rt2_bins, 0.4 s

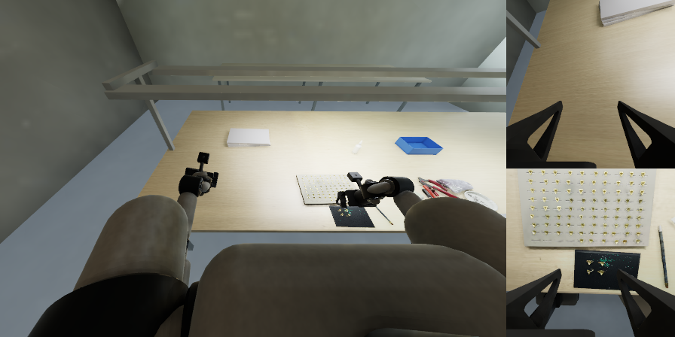R 428 -365 92, 35 1 -94, 3 -100 0, 89. L 534 292 144, 74 13 -66, -3 -98 -22, 89. Base. Camera 64 63 680, 70 0 -72, 0 -100 1

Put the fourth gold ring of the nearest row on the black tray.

1 128 128 128 128 128 128 0 128 128 128 128 128 128 2 128 128 128
